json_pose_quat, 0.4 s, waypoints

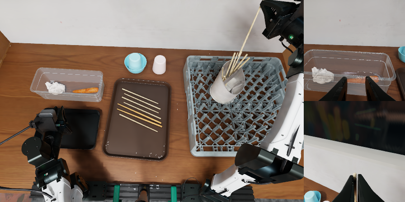R 479 -318 525, 88 47 -6, 47 -88 -1, 3. L 271 323 217, 99 6 -9, 6 -100 0, 19. Camera 8 -4 869, 43 -2 -90, 2 -100 3
{"right": {"position": [0.479, -0.318, 0.525], "rotation": [0.169, -0.706, -0.172, -0.666], "gripper": 0.003}, "left": {"position": [0.271, 0.323, 0.217], "rotation": [0.022, -0.738, -0.023, -0.674], "gripper": 0.019}}

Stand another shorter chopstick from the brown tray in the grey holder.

{"right": {"position": [0.474, -0.324, 0.389], "rotation": [0.168, -0.708, -0.172, -0.664], "gripper": 0.000}, "left": {"gripper": 0.020}}
